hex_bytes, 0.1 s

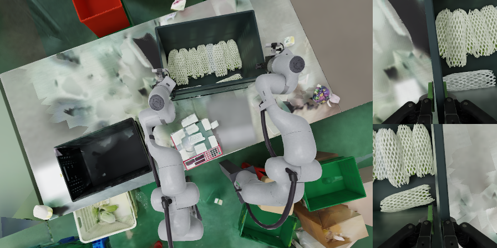R 448 1033 418, -5 93 37, 99 0 12, 13. L -135 1038 309, -1 86 51, 100 -4 8, 14. Camera 1355, -1 100 6, 100 1 0

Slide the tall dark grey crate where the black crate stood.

80E8107E77FF80680AFFC81C8007F5800818803FFF
